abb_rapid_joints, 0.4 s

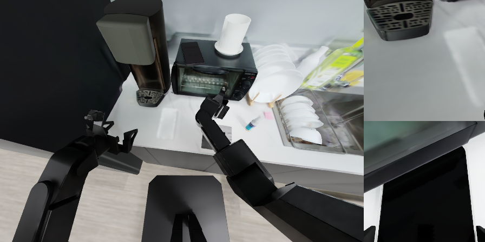R joints -18 -2 30 -80 7 -66 61, 589 -157 13, 57 -41 -72, -59 -81 0, 75. L joints -25 -21 11 132 28 -11 -50, 404 243 133, 81 -26 -53, -31 -95 0, 99. Torso joints 40. Base. Camera 217 26 510, 50 0 -87, 0 -100 0
T_ROB_R: MoveAbsJ [-18.1,-2.2,30.2,-79.8,6.9,-65.7,61.2], vmax, fine, tool0;
T_ROB_R: g_MoveTo 75.3;
T_ROB_L: MoveAbsJ [-25.3,-21.5,11.2,131.7,28.4,-11.1,-49.7], vmax, fine, tool0;
T_ROB_L: g_MoveTo 99.1;
Set_torso [40.0];
Set_base [0.0,0.0,0.0];

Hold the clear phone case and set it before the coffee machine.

T_ROB_R: MoveAbsJ [-18.4,-1.8,30.5,-80.7,8.8,-65.8,63.9], vmax, fine, tool0;
T_ROB_R: g_MoveTo 60.1;
